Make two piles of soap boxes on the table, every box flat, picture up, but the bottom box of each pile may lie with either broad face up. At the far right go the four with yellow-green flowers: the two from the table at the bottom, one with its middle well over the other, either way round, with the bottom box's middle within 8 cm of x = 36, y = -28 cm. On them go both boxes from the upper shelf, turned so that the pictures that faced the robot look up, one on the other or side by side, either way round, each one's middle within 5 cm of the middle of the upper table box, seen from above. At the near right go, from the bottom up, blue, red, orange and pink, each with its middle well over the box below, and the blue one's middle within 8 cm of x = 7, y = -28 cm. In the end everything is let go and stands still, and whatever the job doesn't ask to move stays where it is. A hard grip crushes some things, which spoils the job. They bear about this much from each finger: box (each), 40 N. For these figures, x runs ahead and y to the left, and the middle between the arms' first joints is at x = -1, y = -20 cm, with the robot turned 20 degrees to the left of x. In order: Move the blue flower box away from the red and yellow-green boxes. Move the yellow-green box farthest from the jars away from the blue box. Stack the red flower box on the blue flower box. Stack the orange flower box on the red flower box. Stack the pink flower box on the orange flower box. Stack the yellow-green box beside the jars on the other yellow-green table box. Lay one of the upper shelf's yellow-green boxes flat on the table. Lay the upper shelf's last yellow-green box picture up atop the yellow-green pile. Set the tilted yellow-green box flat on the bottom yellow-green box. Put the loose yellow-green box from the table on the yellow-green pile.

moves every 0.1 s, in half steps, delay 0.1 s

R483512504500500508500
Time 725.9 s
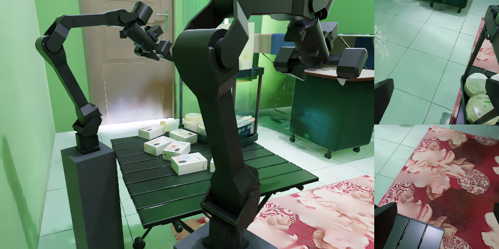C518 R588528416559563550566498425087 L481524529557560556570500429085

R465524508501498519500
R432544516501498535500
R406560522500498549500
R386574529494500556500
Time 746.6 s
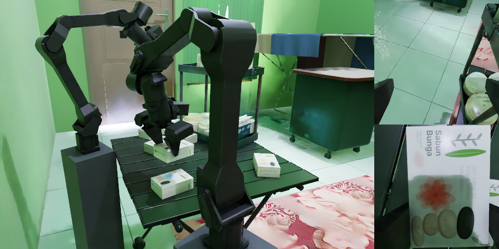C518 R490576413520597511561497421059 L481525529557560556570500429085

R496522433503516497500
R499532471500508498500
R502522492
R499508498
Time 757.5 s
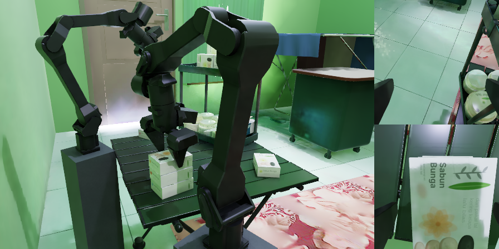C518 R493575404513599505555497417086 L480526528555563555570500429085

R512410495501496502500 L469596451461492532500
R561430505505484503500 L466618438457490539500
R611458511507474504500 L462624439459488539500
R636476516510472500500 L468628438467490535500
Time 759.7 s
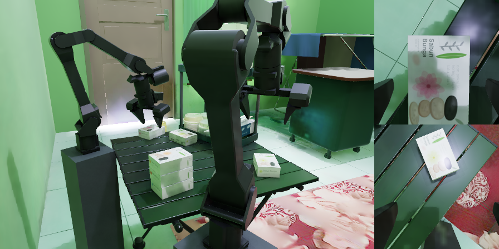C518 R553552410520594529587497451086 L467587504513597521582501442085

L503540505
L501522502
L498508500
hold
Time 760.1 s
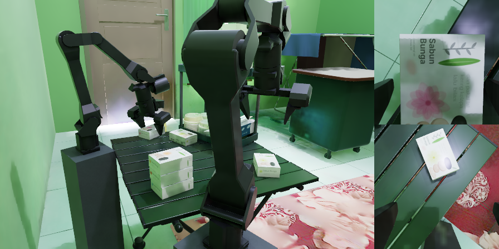C518 R553552410519594529587497451086 L468595505513597521582502442085

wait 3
L500500500500500500494
L500500500500500500494
L500500500500500500487
L500500500500500500487
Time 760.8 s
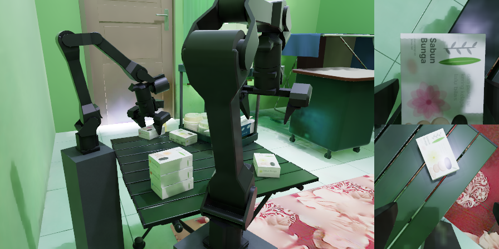C518 R553552410519594529587497451086 L467595505513597521582502442075

L500500500500500500494
L500500500500500500487
L500500500500500500487
L500500500500500500487
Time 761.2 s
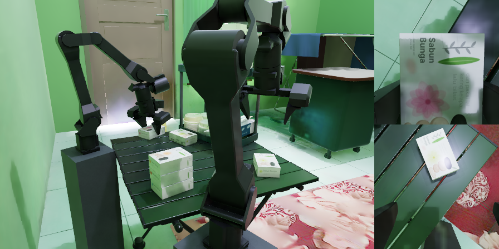C518 R553552410519594529587497451086 L467595505513597521582502442061

L500500500500500500487
L500500500500500500494
L502498500500500500494
L500498500500500500494
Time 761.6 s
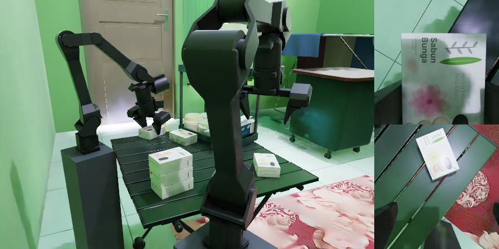C518 R553552410519594529587497451086 L467595505513597521582502442058

L500484500500500500504
L500468500
L501438494
L503416488500502500500
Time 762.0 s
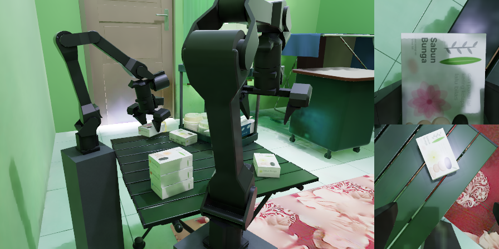C518 R553552410519594529587497451086 L468590504513597521581501442059

L516428446498514501500
L524450405498522501500
L532466382498526501500
L530472380498528501500
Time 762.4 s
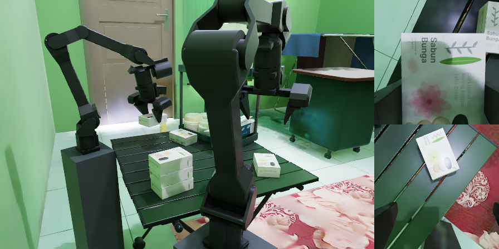C518 R553552410519594529587497451086 L471578491514597518575501433059

L532474378500528502500
L531476376500528502500
L533476376500524500500
L532476378500520500500
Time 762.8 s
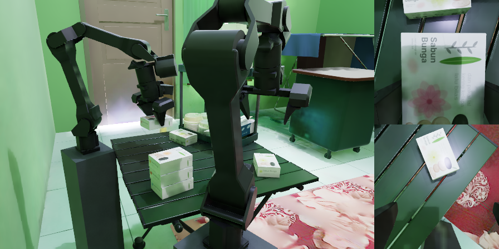C518 R553552410519594529587497451086 L478573466516598514560502420059

L532476378500516500500
L532474378500512500500
L533474376502508499500
L533474376
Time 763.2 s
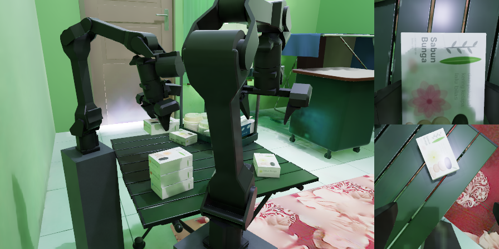C518 R553552410519594529587497451086 L485568442517598513551502414059

L533476376501498496500
L532476378
L529484384501494496500
L527490391501492496500
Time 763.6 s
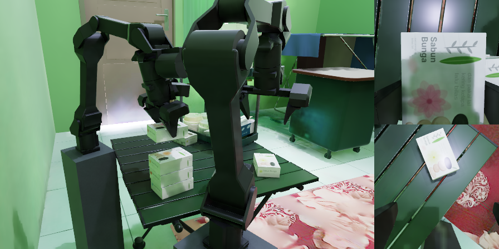C518 R553552410519594529587497451086 L491564417519597514552502414059

L519510433500492498500
L510526467
L506522491
L501508496
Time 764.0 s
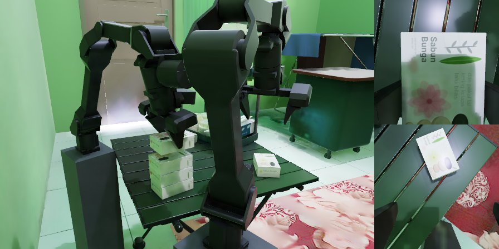C518 R553552410519594529587497451086 L494567405519597515555502417059

hold
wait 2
L500510500
L500524502
L500526500
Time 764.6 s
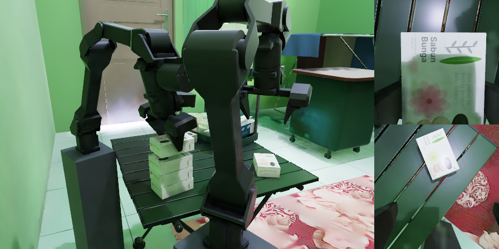C518 R553552410519594529587497451086 L494569405519597515555502417059

L500518500
L502506500
L500506500
L500506498
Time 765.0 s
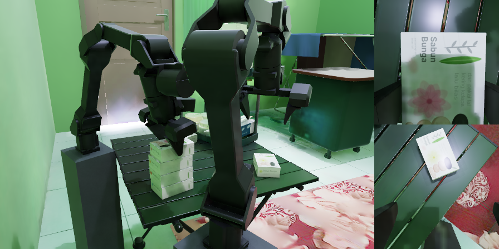C518 R553552410519594529587497451086 L494571405520597515555502417059

L500504500
hold
L500504500
L500506498
L500504500
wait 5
L500504500501500502527
L500502500501500502527
L500502502502500500518
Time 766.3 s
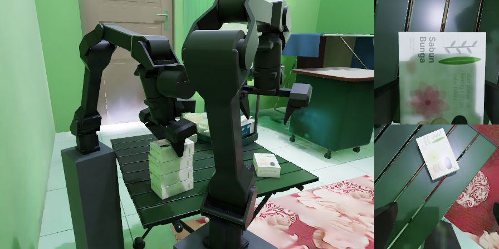C518 R553552410519594529587497451086 L494572405519597516555503417077

L500494498
hold
hold
hold
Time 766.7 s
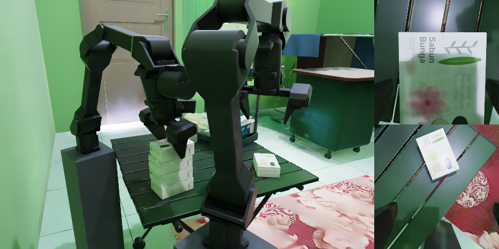C518 R553552410519594529587497451086 L494571405519597516555503417086

hold
L498484500
L495466497
R490504514500492500500 L491444502498504500500
R479508526498484500500 L486434507498508501500
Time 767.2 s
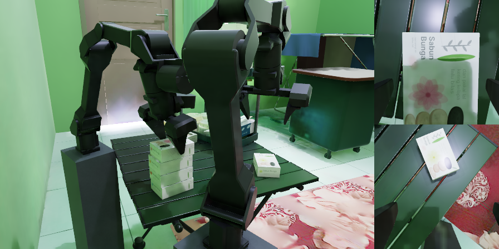C518 R553552410519594529587497451086 L494567404519597516555503416086

R456514553497470495500 L470432546500534508500
R438518573497458495500 L459436582504556516500
R426522591498454493500 L454446608501556511500
R420524596496454493500 L453452614495544505500
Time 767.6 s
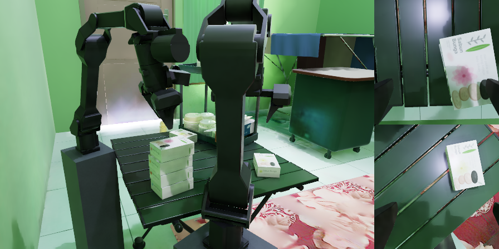C518 R543556422514594531596495472086 L488554415516598512531506405086

R418526599496456491500 L452458616491530496500
R422526598498460491500 L454460618490520489500
R421526600498462491500 L452464618494508484500
R421526600496462491500 L454462618495502480500
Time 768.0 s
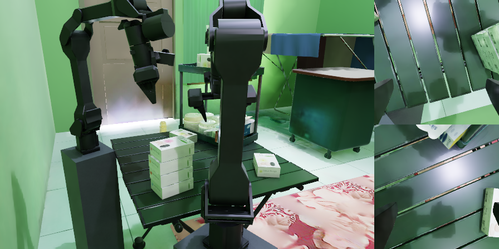C518 R527561441510594533599489502086 L478544439522598503513500401086

R423526602497462489500 L453464620497490479500
R425528601497460487500 L455464621498482475500
R429534602494452484500 L453464622504472474500
R435536605492448482500 L455464623510468476500
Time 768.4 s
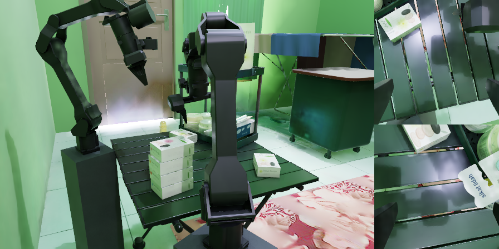C518 R511568461508594532594482530086 L469537464537593504522495402086

R445540598491446479500 L457466615514464477500
R451542591490446481500 L458466609516460479500
R468540560493462488500 L470474579514470485500
R485534533498480493500 L480484555510480492500
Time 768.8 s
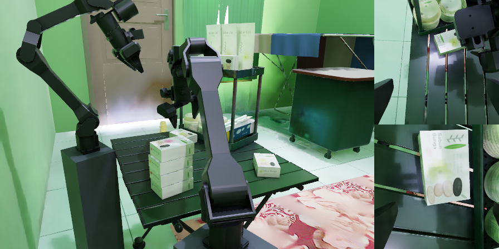C518 R501577479508596528574475563086 L460530487547585523545499411086

R497520514 L492492525505492497500
R499506506 L496496507
hold
hold
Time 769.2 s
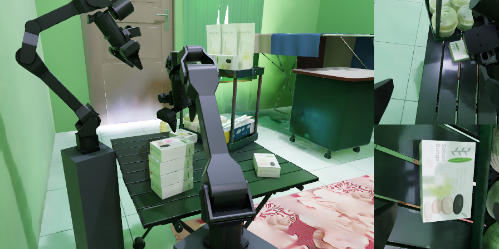C518 R500580482508596528570475567086 L458528492547583529551501414086

hold
R501516502
R503532505
R502536507
R500532506
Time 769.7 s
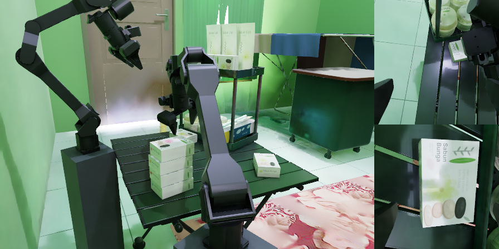C518 R500584483508596528570474567086 L458528491547583529550501414086

R501526504
R501520504
R501520504
R500520502
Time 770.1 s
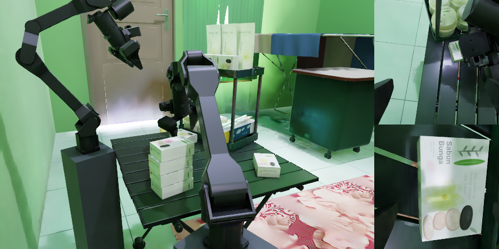C518 R500589484508596528570474567086 L458528491547583529550501414086

R499520504
R501522504
R500512502
R500506500
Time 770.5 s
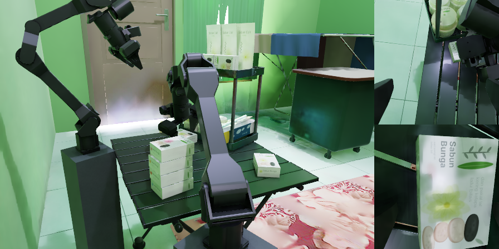C518 R500592484508596528570474567086 L458528491547583529550501414086

hold
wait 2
R500500500500500500494
R500498500500500500494
R500498500500500500487
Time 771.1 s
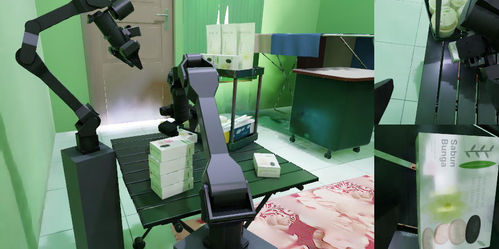C518 R501593484508596528570474567079 L458528491547583529550501414086

R498500500500500500487
R500500500500500500487
R500500500500500500487
R500500500500500500494
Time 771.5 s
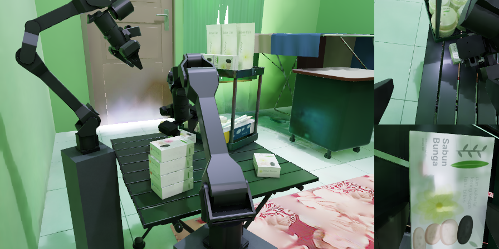C518 R501593484508596528570474567064 L458528491547583529550501414086

R498498500500500500487
R500500500500500500494
R502500500500500500494
R500500500500500500494
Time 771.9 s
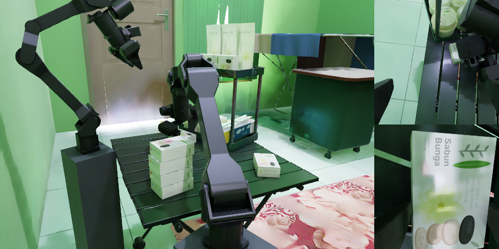C518 R501593484508596528570475567062 L458528491547583529550501414086

R500500500500500500504
hold
R500482500
R502462499
R504432491
R503412486
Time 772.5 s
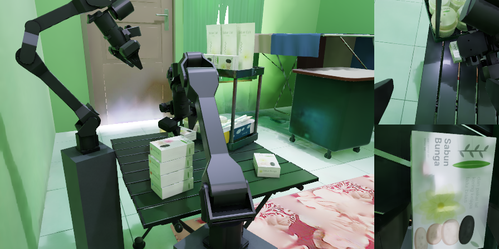C518 R501588484508596528570475567062 L458528491547583529550501414086

R517412449500504500500
R528424414500508500500
R535436393502512500500
R540442388500514500500
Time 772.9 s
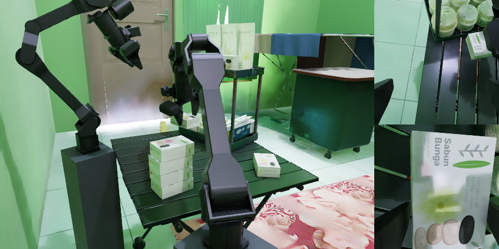C518 R504571472509596527572475565062 L458528491547583529550501414086

R558458391500520500500
R576474395500524500500
R596496406500534500500
R605508417500540500500
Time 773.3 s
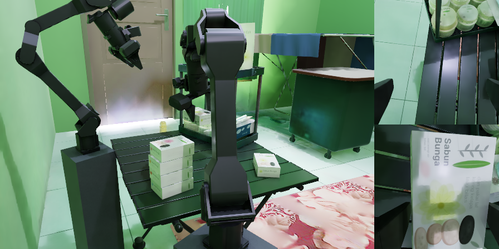C518 R517563451513596526581474553062 L458528491547583529550501414086

R614522430500546502500
R616532438500548502500
R617540443498550500500
R617542445498552500500
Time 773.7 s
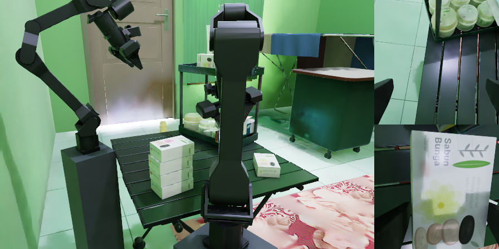C518 R540567437520596521593475526062 L458528491547583529550501414086

R609544451500550500500
R600548455500546500500
R561546472500528500500
R528544486500514500500
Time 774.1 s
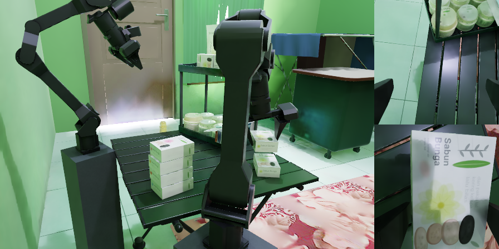C518 R560576428526596513597475494062 L458528491547583529550501414086

R507526498
R502508500
hold
hold
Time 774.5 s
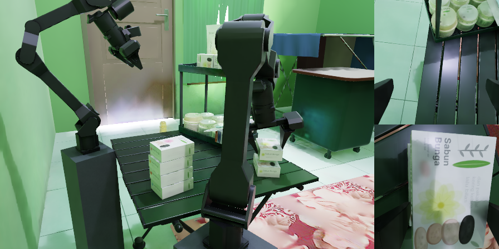C518 R562580427526596512596475491062 L458528491547583529550501414086

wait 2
R498512500
R500524498
R500526500
R500520500
R502508500
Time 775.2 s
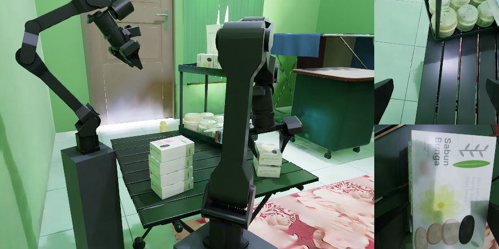C518 R562584427526596512596475491062 L458528491547583529550501414086

hold
hold
hold
hold
R500500500500500500524
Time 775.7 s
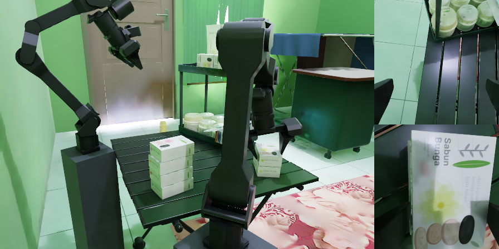C518 R562585427526596512596475491062 L458528491547583529550501414086

R500498502500500500524
R500500500500500500516
hold
hold
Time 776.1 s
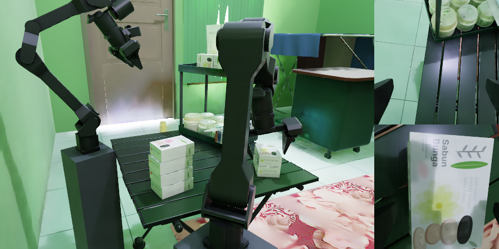C518 R562584427526596512596475491087 L458528491547583529550501414086

hold
hold
R496482499 L517490506508510502494
R495466497 L532484514513522507494
R492436492 L565466527528544513487
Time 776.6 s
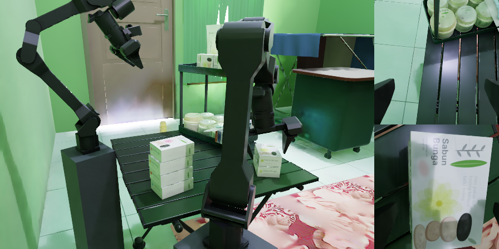C518 R562583427526596512596475491087 L460527492548583529547504412079

R488416489502502500500 L590452537539558518487
R499404465518512511500 L611448542549568520494
R511406439532520522500 L618450548552572521496
R521406423546528524500 L627458546554574522491
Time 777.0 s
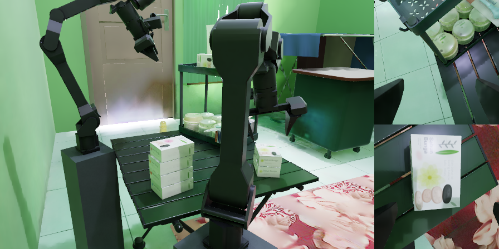C518 R562566422523596518596479483087 L479518500550581531506533406064

R525406418549530518500 L627464546556572522495
R526412422549532510500 L624476541557568520508
R524416428546532505500 L620482540555562518500
R515438448534522502500 L587490530542546515500
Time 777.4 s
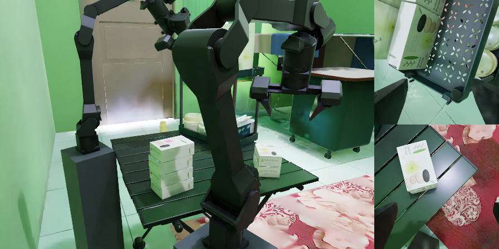C518 R567547406520587544591500459087 L504512509554576535457561434059

R511460464523514500500 L559494519528530511500
R503480486511506499500 L526496511514512503500
R501494496 L509500504504504501500
hold
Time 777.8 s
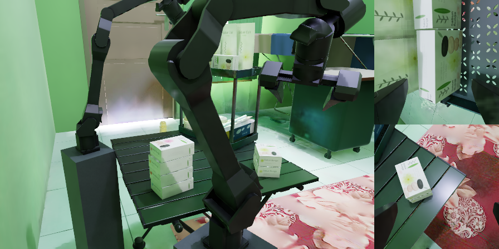C518 R569540400525580554587506451087 L515512512557573538442568455059

hold
hold
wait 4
L513512507500500502500
L523526514497500505500
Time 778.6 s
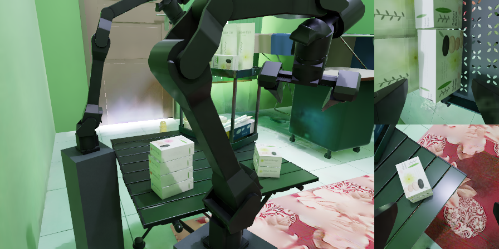C518 R569540400525580554587506451087 L515512513557573538442568454059

L533538518495500505500
L538544520
L531538516
L520530511
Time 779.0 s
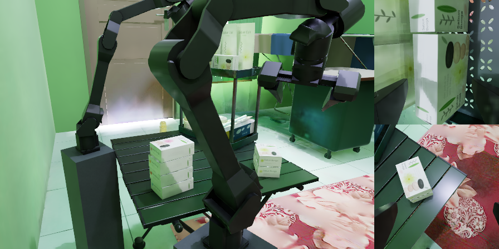C518 R569540400525580554587506451087 L521519516555576536441565452059

L511518507
L509518504
L499510498
L488504491
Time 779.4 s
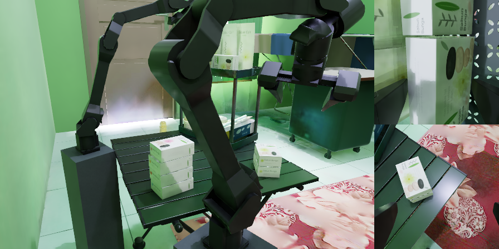C518 R569540400525580554587506451087 L524523517555576536441565452059

L484502488
L484506488
L495510497
L504512501
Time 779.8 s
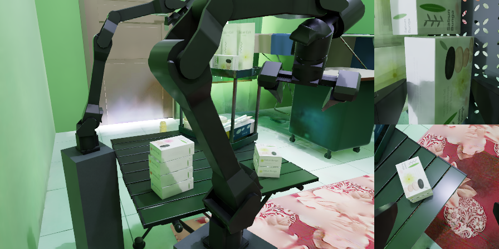C518 R569540400525580554587506451087 L521523515555575535441566453059

L503508503
L501506502
hold
hold
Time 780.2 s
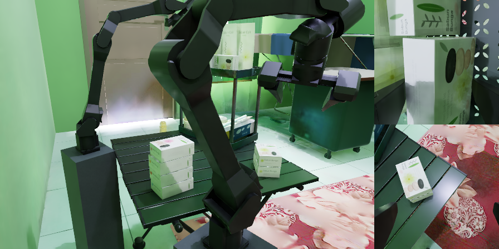C518 R569540400525580554587506451087 L522524516556575536441566453059

L500502500500498502494
L500502498500500502494
L500502500500500502487
L500504500500500502487
L500504500500500502487
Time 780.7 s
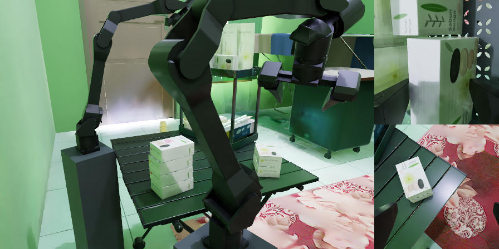C518 R569540400525580554587506451087 L522523516556575536442566453051

L500504500500500502487
L502504500500500502487
L500506500500500502494
L500508500500500502494
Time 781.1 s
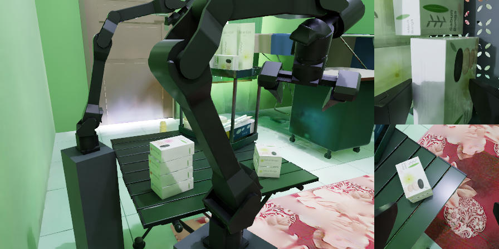C518 R569540400525580554587506451087 L522523516556575536442566453047

L500506500500500502494
L502506500500500502504
L502508500
L500508500
L500508502
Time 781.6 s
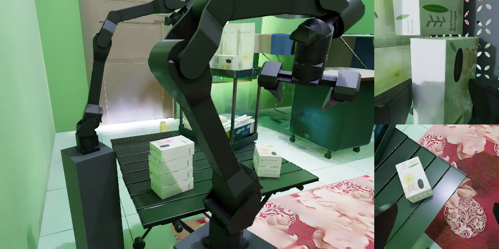C518 R569540400525580554587506451087 L522523515556574536442567453047

L499508504
L500506502
L500508500
L500508502
L500508500
L495506497
L490502491
L486500490
L484500488
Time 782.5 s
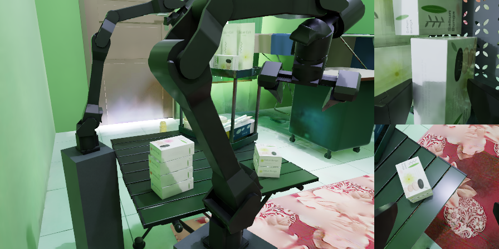C518 R569540400525580554587506451087 L521522515556574537442567453047

L484500488497500503504
L484502488497500503504
L483496487500500502504
L484494488500500500504
